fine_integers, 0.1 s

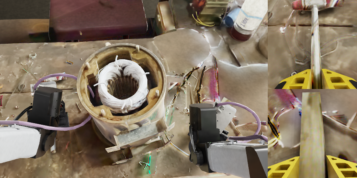R 329 -289 16, 58 -47 -66, -61 -79 2, 33. L 389 189 18, 70 13 -70, 16 -99 -3, 13. Camera 1 0 720, 55 -7 -83, -4 -100 6
32885,-28866,1558,24929,-8413,11128,3286,38885,18912,1818,-28132,-2156,-11683,1318

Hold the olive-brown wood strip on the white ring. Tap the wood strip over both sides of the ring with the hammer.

32762,-29029,1654,24763,-8506,11225,0,38504,19330,1528,-28015,-2148,-11489,0
